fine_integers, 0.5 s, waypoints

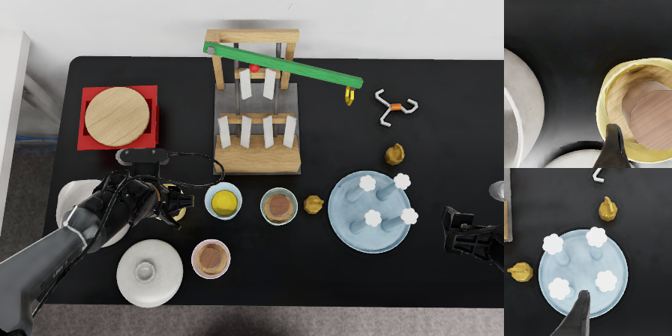R 227 -323 329, 55 -7 -83, -13 -99 0, 83. L 304 165 121, 17 -1 -99, -2 -100 0, 48. Camera 149 -6 859, 28 -1 -96, -2 -100 0
22701,-32268,32866,29700,-1905,8950,8253,30357,16499,12099,31244,-348,2663,4844

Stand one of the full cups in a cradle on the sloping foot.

22711,-32285,32886,29681,-1905,8972,8256,27862,17911,13131,28682,537,6714,7191
